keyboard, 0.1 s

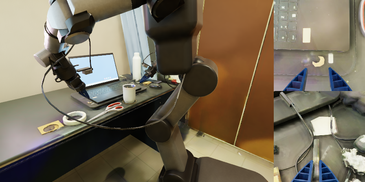R 35 368 1235, -73 64 -23, -30 0 95, 9. L -284 312 763, 32 88 35, 75 -1 -66, 31. Camera 378, 0 35 94, 100 0 0

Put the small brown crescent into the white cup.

R> r6 x9
